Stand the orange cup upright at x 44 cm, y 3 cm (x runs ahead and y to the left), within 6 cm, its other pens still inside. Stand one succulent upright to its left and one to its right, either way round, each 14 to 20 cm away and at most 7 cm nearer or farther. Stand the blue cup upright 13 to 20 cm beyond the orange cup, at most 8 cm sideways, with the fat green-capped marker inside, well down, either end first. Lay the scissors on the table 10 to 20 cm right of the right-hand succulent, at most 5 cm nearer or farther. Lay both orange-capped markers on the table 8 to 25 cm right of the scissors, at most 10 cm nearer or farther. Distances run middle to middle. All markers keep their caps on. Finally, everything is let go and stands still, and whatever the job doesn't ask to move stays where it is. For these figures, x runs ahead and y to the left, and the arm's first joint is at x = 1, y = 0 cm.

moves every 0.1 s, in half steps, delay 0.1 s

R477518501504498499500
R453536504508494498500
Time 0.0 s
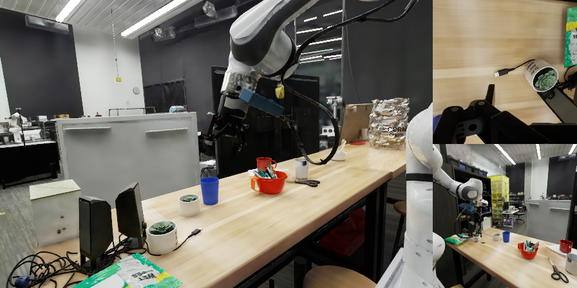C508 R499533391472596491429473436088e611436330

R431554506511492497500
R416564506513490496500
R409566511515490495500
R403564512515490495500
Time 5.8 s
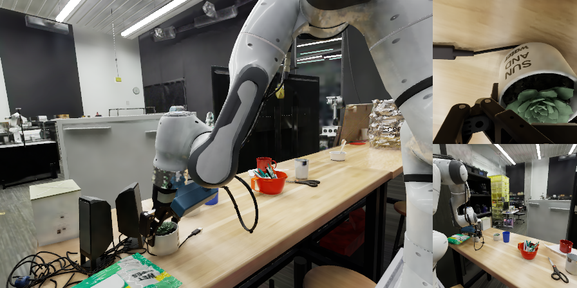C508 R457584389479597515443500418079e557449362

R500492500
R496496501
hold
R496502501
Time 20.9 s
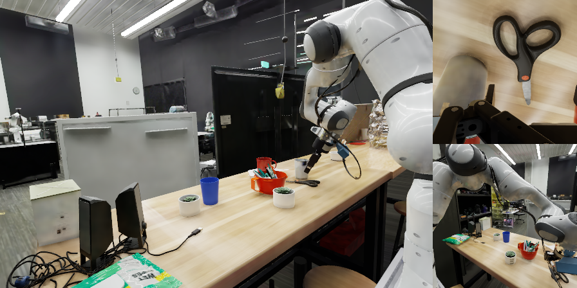C508 R603574502462588527447504415088e585454393

hold
hold
hold
hold
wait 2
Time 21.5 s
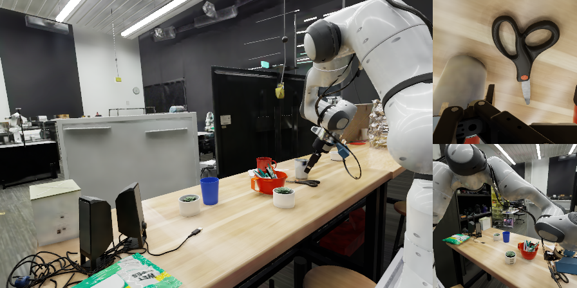C508 R602574502462588527447503415088e585454393

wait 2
R497510503500500500483
R493522506500500500483
R490532507500500500469
R488542510500500500478
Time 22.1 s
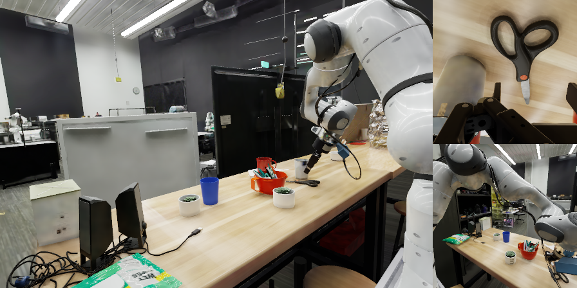C508 R602574502462588528446503416071e585454393

R488552516499500498479
R490560522499498496488
R492562528501498496495
R494562537
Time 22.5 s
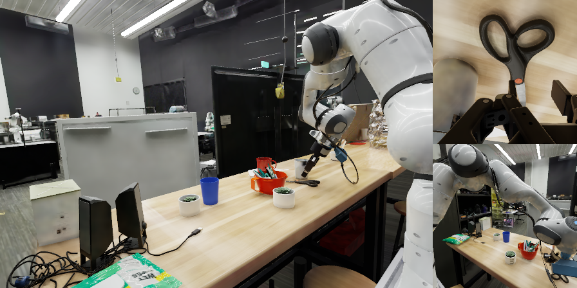C508 R598580501460588527446501416046e584456395

R497554539
R501548537
R506540534
R507532531
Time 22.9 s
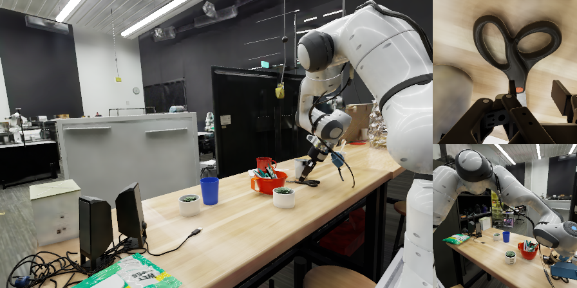C508 R596585502461588526446501416046e582459398

R509526531
R511522528
R510522526
R509520524
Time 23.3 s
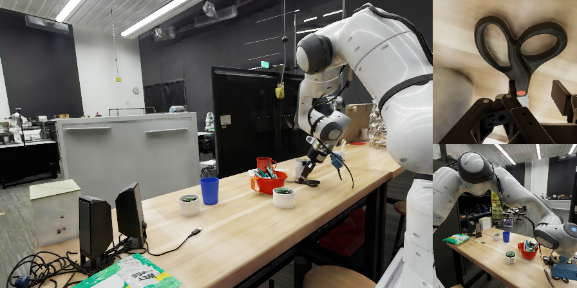C508 R596585503461588526446501416046e582460399

R509520524503500497460
R508520520501500498460
R505516515501500498460
R502516506499500498466
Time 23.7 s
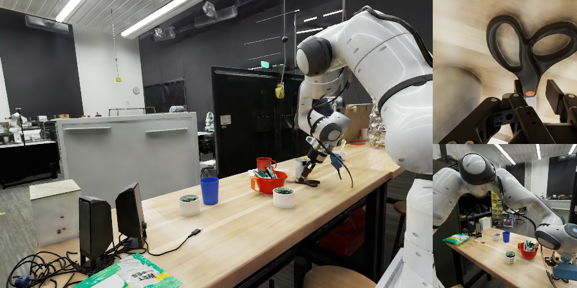C508 R598586506461588528446504416024e583461400

R497516497498500499475
R498518492498500499485
R500516492498500499494
R501514489
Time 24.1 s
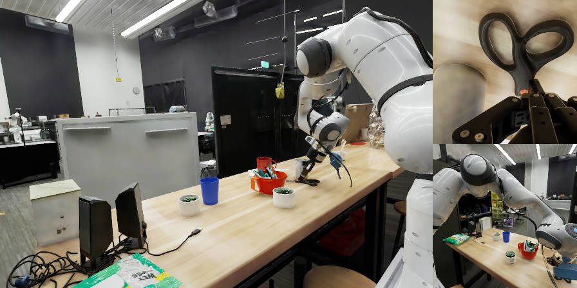C508 R597586507461588529446504416000e583461400

R501514489
R501514489
R501514489
R501514489
R501514489
R501514489
R502492470497504497500
R501470454497508497500
R494468425497522497500
R482464397496534499500
R474464401497530503500
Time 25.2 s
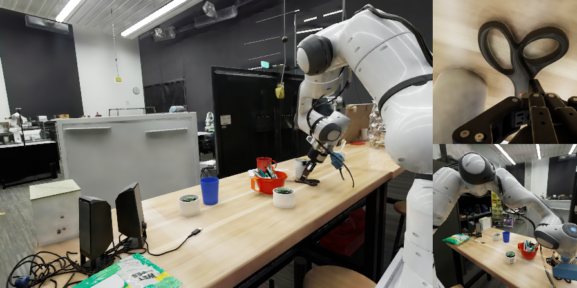C508 R599585504466589532440506420000e583459397

R467464391497534505500
R467466384498540507500
R473472397498534507500
R469474388496536507500
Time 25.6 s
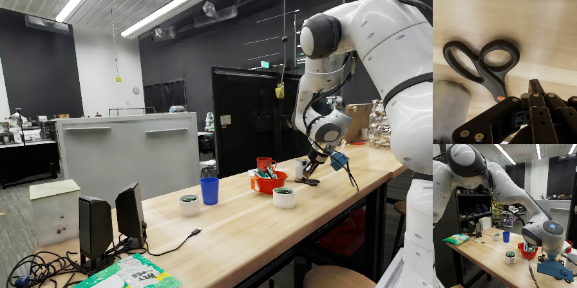C508 R596584495472589537429507429000e582453390

R468474386496538507500
R470474400498534507500
R468478401498532507500
R470482409498532509500
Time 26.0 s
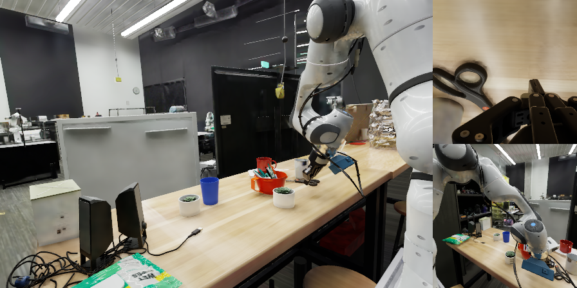C508 R594583484478589541418506443000e582447383

R472486414498530507500
R476486428498522507500
R478494442500514506500
R484500455500508506500
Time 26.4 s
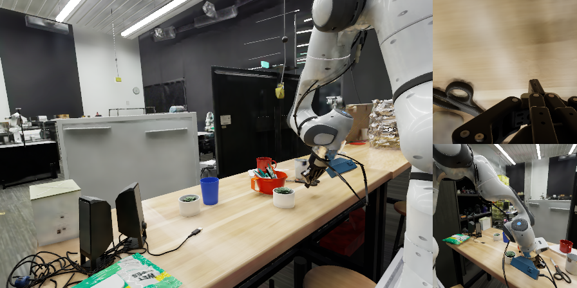C508 R592583475483589543411505455000e583445378

R488504462499504504500
R490506467
R489508472
R490512474
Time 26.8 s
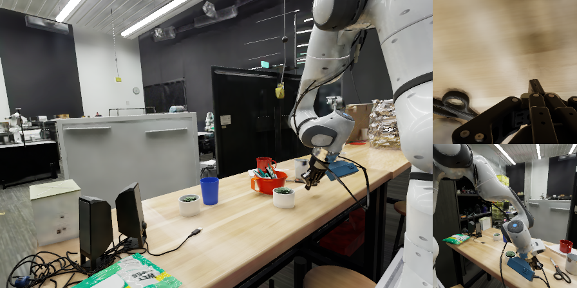C508 R591585473483588544410504458000e583444378

R490516474
R491514476499500502500
R489510478
R490504482
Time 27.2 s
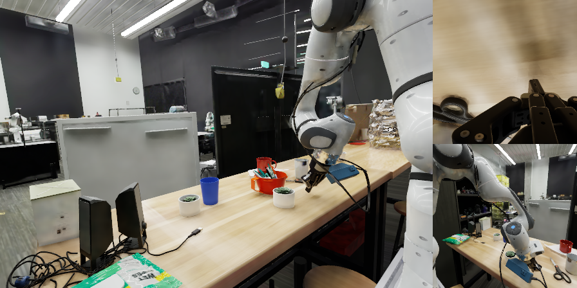C508 R591587471484588544409504459000e582445378

R489500484
R488498487
R488498487
R490498486
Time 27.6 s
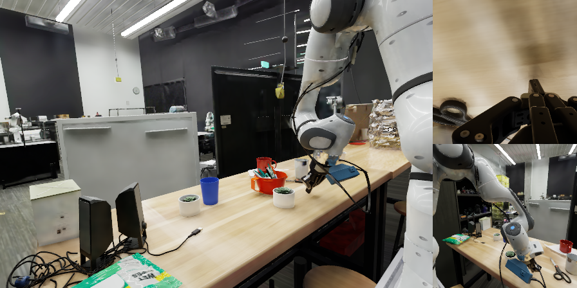C508 R591587471484588544409504458000e582445378

R492496488
R498494492
R499492496
R499492498
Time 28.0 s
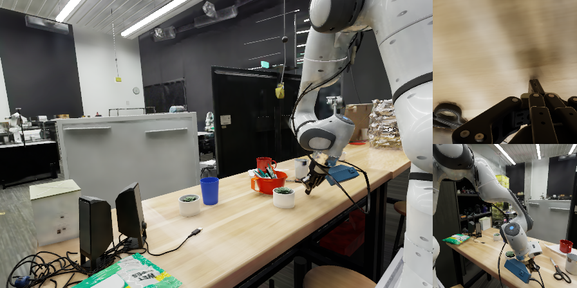C508 R590588469483589543409503458000e581445378

R499492498
R498494499
R498496501
hold
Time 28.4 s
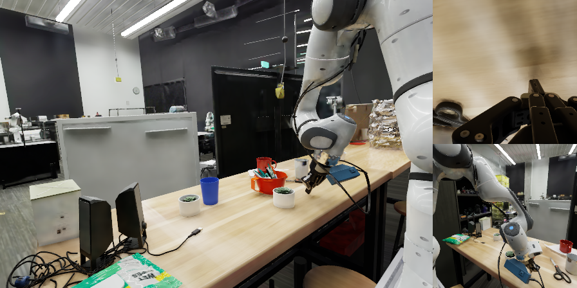C508 R590587469482588544409503458000e582444377

hold
hold
hold
R514488519493500496514
R524476537486502494512
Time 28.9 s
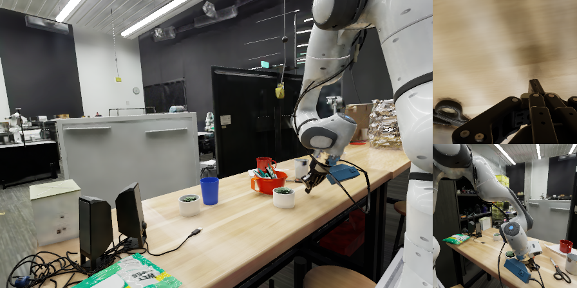C508 R590586470482588543410503457003e583444377

R524474537486504494509
R535480554483510493521
R546490570478512490520
R550498577476512490521
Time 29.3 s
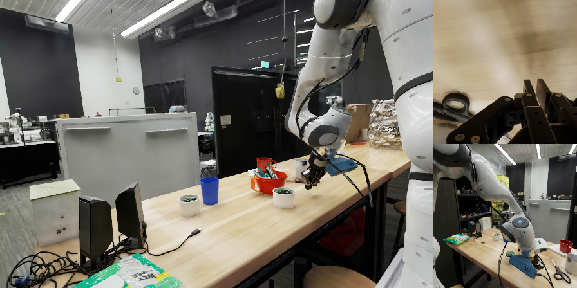C508 R593583474484592536410502456015e583444377

R555508586471512488534
R559516593469512486526
R556520590470512484518
R555524594470512482530
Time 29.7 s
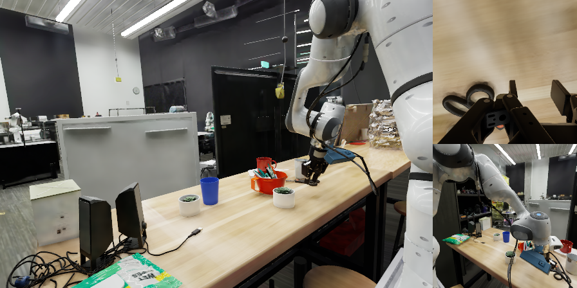C508 R599581483487596524409498459049e582447381

R552526591471510480522
R551526585473510481520
R548526575476508482512
R544532564480508483516
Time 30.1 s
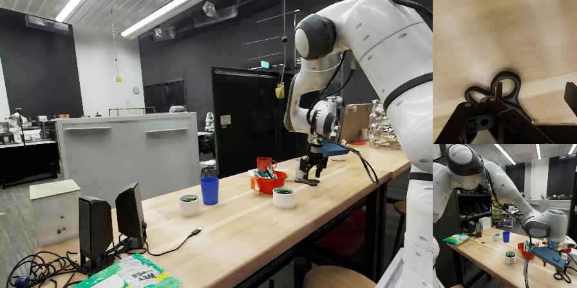C508 R604581493491599513408497462073e577454390

R539534553483508484513
R532536545486508488513
R528534538486506489505
R525532534488506489500
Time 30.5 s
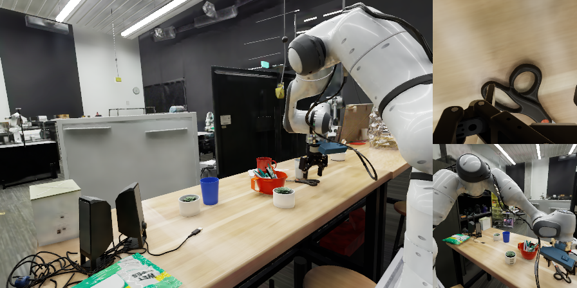C508 R608583498495600506407498463087e575461397

R522530533488506489500
R520530532489506491500
R519530530489506491500
R516528525491506492500
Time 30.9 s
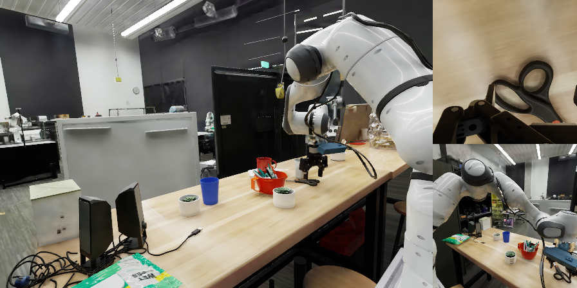C508 R610585501497600503407498464087e574464400

R515524521493506492500
R511522516494504493500
R508520514494504493500
R508518512494504495500
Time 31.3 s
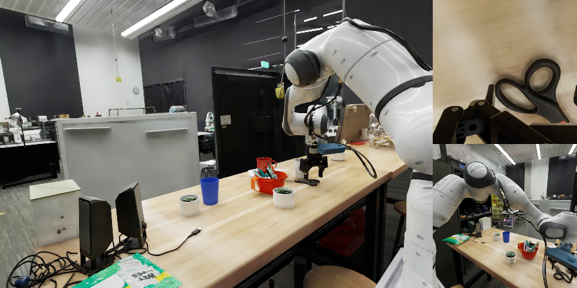C508 R611586502498600502407499464087e574466402

R508518512494504495500
R505518511496504495500
R505514509
R502508506
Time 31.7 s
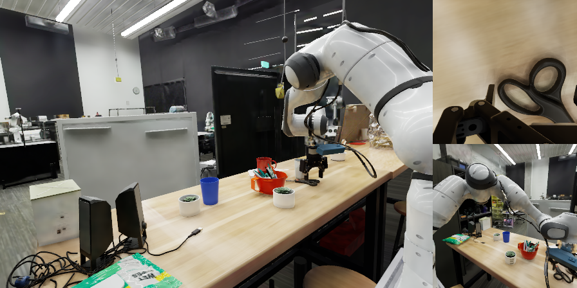C508 R612587503499600500406500465087e575467403

hold
hold
R498496499
R499496496
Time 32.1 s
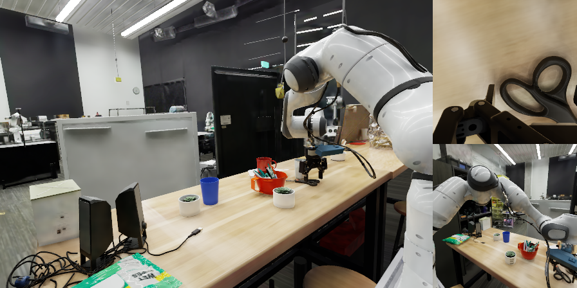C508 R612589504501600500406501466087e575469404

R499496496
R499496496
R499496496
R499496496
R499496496
R499496496
R499496496
R499496496
R499498496
R499498496
R500500494
R500500494
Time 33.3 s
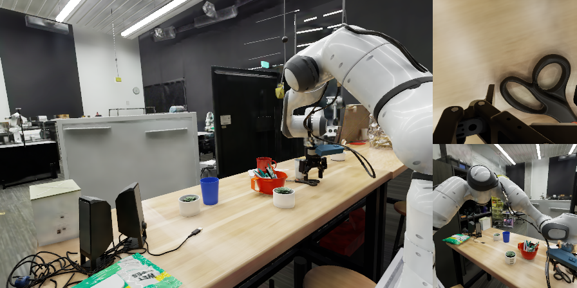C508 R612588504500600500406501466087e575469404

R499502496
R499500498
hold
hold
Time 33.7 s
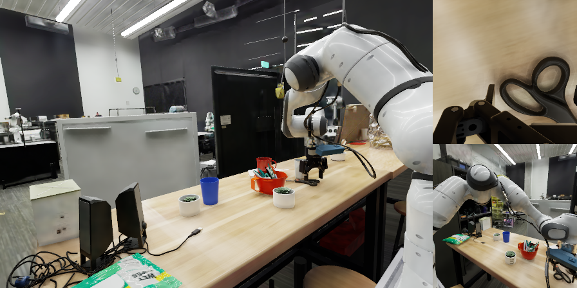C508 R612588503500600500406500466087e575468404

R498508501
R498514501
R498520501
R499518504
R502518508
R505520509
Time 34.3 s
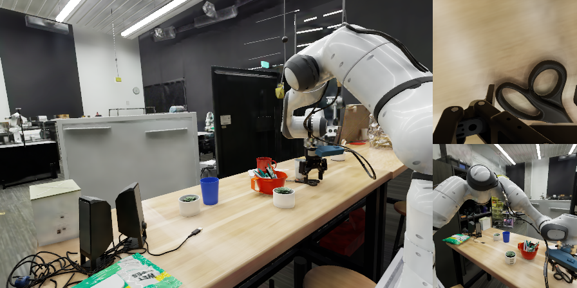C508 R611589502500600499406499466087e575468404

R507520510
R507520510
R508518512
R508518512
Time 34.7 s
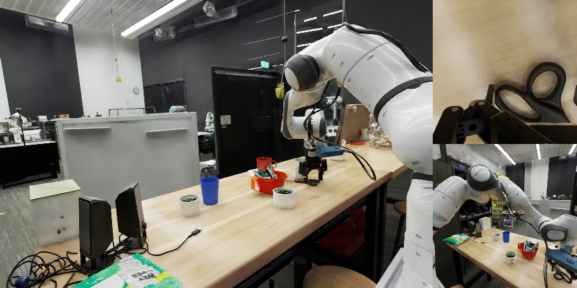C508 R611590502499600498406499466087e575468404

R508518512
R508518512
R508518512504500499460
R505518511502500499460
R504518507502500499460
R497526503500500500460
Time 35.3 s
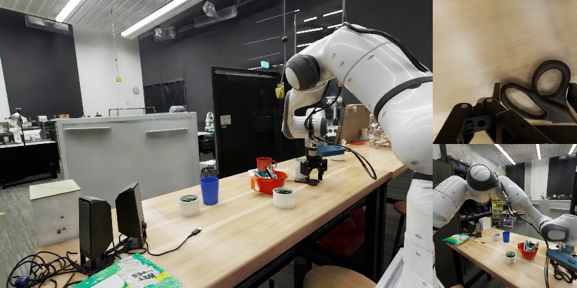C508 R613588504500600501406500466067e576468404

R496528499498500499460e493518511
R500500500500500500500
R500500500500500500509
R498500499500500500519
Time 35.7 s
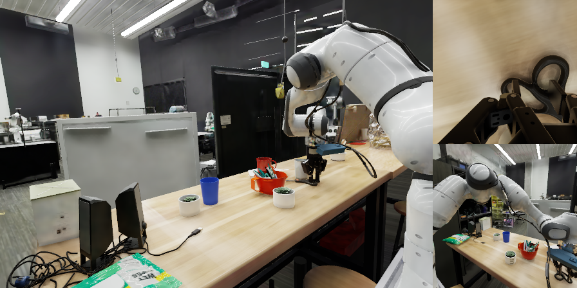C508 R613587504500600502406501467035e576467403

R495502497498500501524
R496500499500500500515
R498500499500500500506
hold
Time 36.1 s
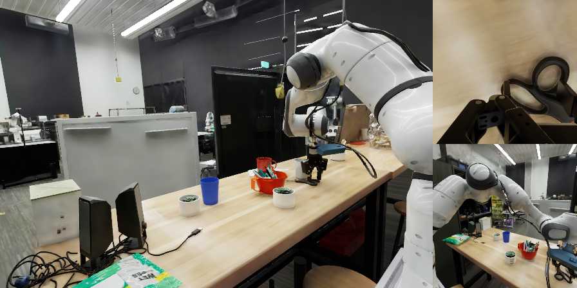C508 R613587504500600502406500467057e576467403

hold
R494500502498498501531
R491500505496496499531
R491502505496496499528
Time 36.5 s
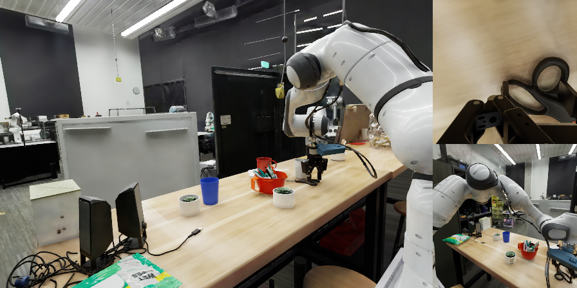C508 R613587504500600501406500467068e576467403

R493504504496496499519
R496510507498496499510
R500514506
R500514508
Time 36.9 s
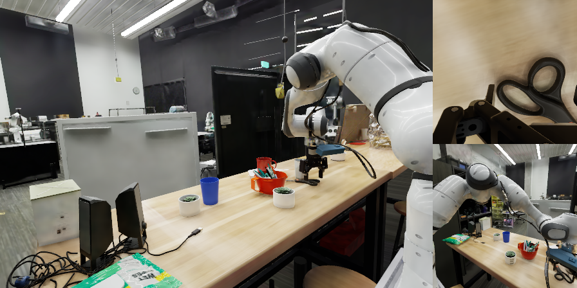C508 R612588504499600501406500466088e576467403

R502516508
R503518510
R502514512
R502516514
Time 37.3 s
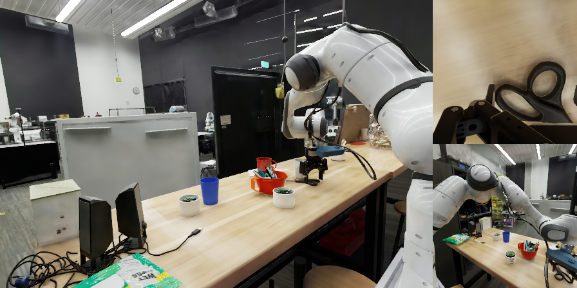C508 R612590503500600499406500465087e575468404

R503516516
R503516516
R503520516
R503522516
R503524516
R503526516
R500500500500500500500
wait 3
R500496500
R500490500502502499500
R501490504
R502490508
R503492511
R507492517
R507492517
R505494515
R505494515
R506494513
R506496513
R506496513
R503496511
R503498510
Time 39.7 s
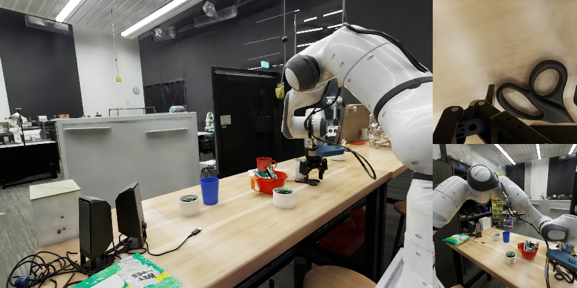C508 R612589504500600500406500465087e575469404

R502502506
R501504502
R500506500
hold
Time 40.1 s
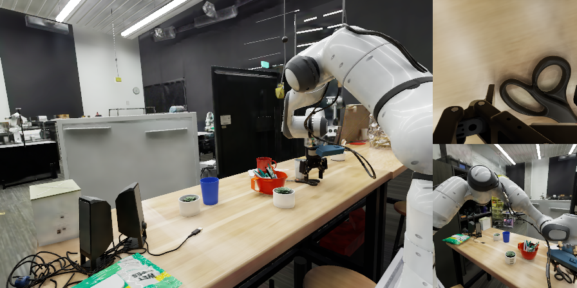C508 R613589505500600501406501465087e575469404

hold
hold
hold
hold
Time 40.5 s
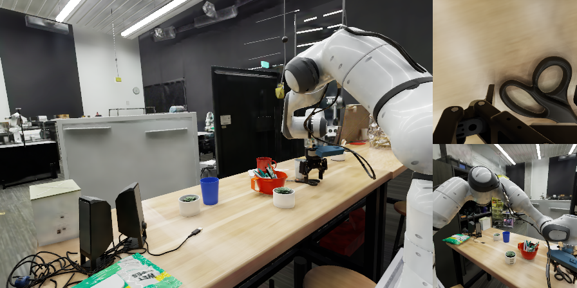C508 R613589505500600500406500466087e575470405

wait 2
R498504501
R499508502
R499514502
R499518502
R499518502
R499518502
R499514502
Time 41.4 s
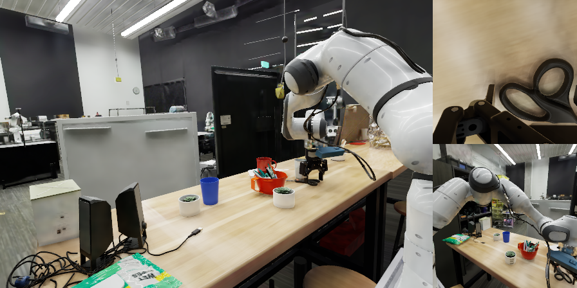C508 R613591504500600500406500467087e575470405

R499512502
R497508503
R497506505
R497506505
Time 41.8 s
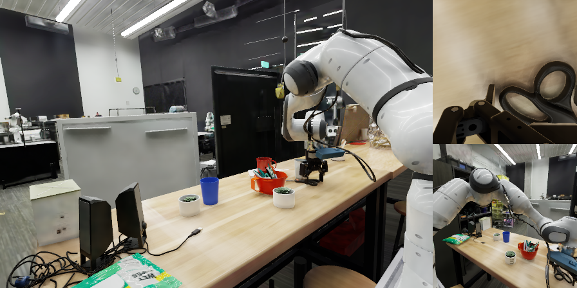C508 R613592504500600499406500467087e575471406

R497506505
R497506505
R497504505
R499502504
R501502504
hold
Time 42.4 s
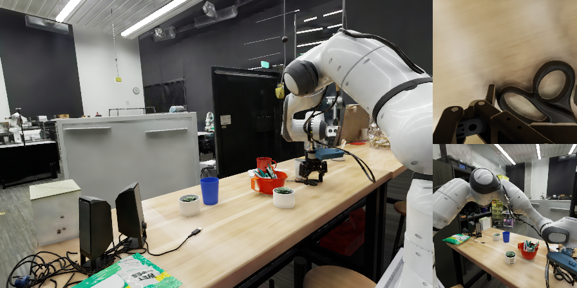C508 R612593504500600500406500467087e575471406

hold
hold
hold
hold
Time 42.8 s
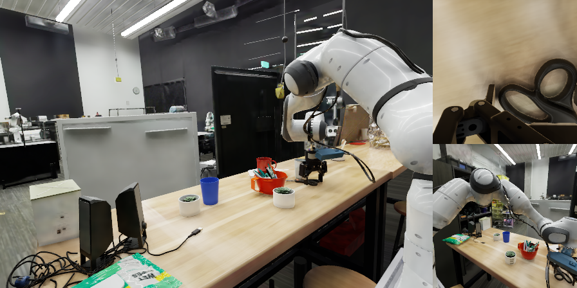C508 R612593505500600500406500466087e575471406

hold
R501500498500500500460
R501500498500500500460
R501498496498500501460
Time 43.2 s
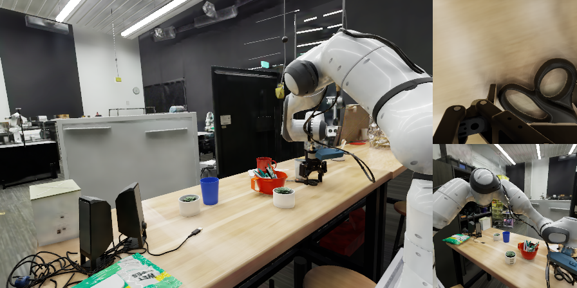C508 R612592505500600501406500466082e575471406

R502500493498502499460
R502500493498502499460
R500498494498502501460
R500498494
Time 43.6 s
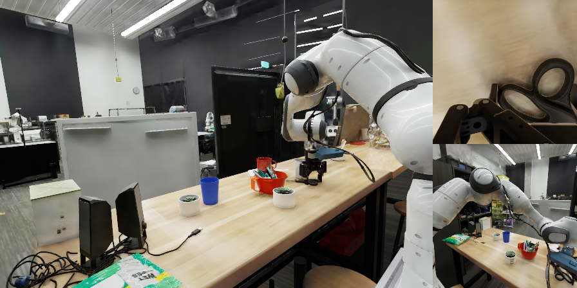C508 R612592505500600500406500466082e575471406

R500498494
R500498494
R500498494
R500498494
R500498494
R500498494
R500498494
R500498494
R501498496
R499498496
R497498497
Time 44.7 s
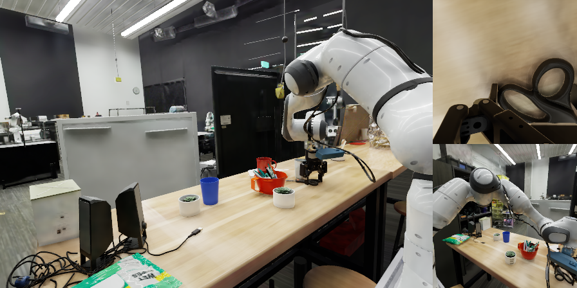C508 R613592505500600500406500466082e575471406

hold
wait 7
R493472477499504498490
R488448453501510498490
R483448428501518498490
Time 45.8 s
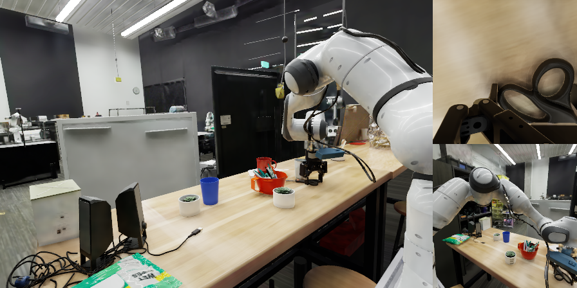C508 R612591502500600499405500469082e574468403

R479456410502522499490
R479472402502524499490
R490486424503518497490
R492490425505518496490
